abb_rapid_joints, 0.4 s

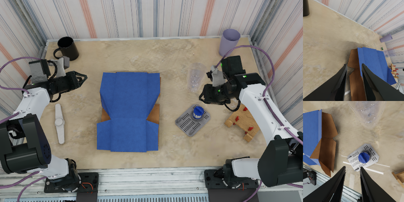R joints 8 75 60 -54 -19 9, 278 -213 162, 30 38 -88, 9 -93 -37, 30. L joints 12 85 53 -16 42 -11, 385 277 164, 64 -53 -56, -13 -79 60, 31. Camera -169 -2 936, 50 0 -87, -2 -100 -1
T_ROB_R: MoveAbsJ [8.2,74.6,60.0,-53.9,-19.5,9.1], vmax, fine, tool0;
T_ROB_R: g_MoveTo 30.4;
T_ROB_L: MoveAbsJ [12.5,84.8,52.7,-15.9,42.0,-10.9], vmax, fine, tool0;
T_ROB_L: g_MoveTo 30.7;

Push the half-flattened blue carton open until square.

T_ROB_R: MoveAbsJ [17.2,72.6,54.4,-52.6,-28.6,7.7], vmax, fine, tool0;
T_ROB_L: MoveAbsJ [14.9,94.0,59.9,-24.5,56.4,-10.1], vmax, fine, tool0;
T_ROB_L: g_MoveTo 30.4;
